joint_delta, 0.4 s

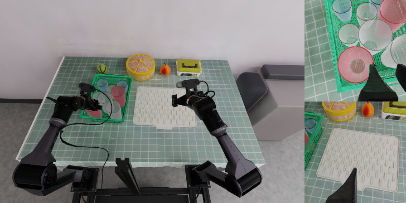R joints 26 67 -74 -10 59 21, 299 -205 300, 70 11 -70, 16 -99 0, 96. L joints -6 71 -62 -2 50 11, 323 250 211, 54 -12 -83, -31 -95 -6, 35. Camera -147 -25 926, 56 -4 -83, -3 -100 3

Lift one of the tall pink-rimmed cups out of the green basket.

R500500500500500500499 L529534505466487565499
